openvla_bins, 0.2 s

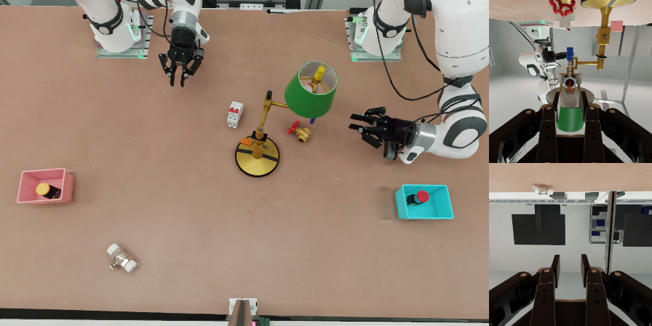R -211 -254 958, -7 97 -23, 100 7 -3, 29. L 339 -128 946, -97 -23 5, -23 91 -34, 31. Camera 1027, 0 -34 -94

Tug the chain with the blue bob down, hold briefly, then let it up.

128 128 128 128 128 128 84 128 128 128 128 128 128 91
